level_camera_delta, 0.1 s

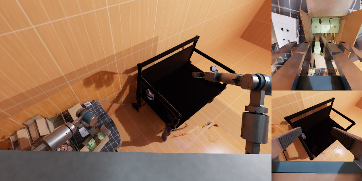R 407 581 580, 0 65 76, 100 1 -1, 93. L -308 991 314, -3 100 -6, 77 -2 -64, 14. Base. Camera 1049, 0 79 61, 100 0 0

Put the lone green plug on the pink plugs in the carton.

R500500500500500500500 L497500497500500500486 B500500500
